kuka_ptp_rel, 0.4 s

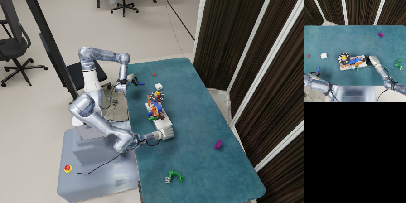R joints 41 -99 15 -66 -66 40 7, 433 -126 18, -15 83 -54, 98 17 0, 0, tips -15 102 93, -38 109 128, -34 77 77, -48 82 64, -65 80 58. L joints -72 -104 -12 -92 -57 112 -23, 318 333 67, 64 -6 -77, 8 100 -1, 17, tips -6 102 111, 12 114 144, 13 82 71, 32 78 72, 49 80 66. Camera 225 -829 1142, 12 65 -75, 98 -19 -1

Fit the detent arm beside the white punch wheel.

L: PTP_REL {A1 -5.34, A2 3.33, A3 9.68, A4 -12.36, A5 6.51, A6 -2.99, A7 -3.17}
L: GRIP(0.0)
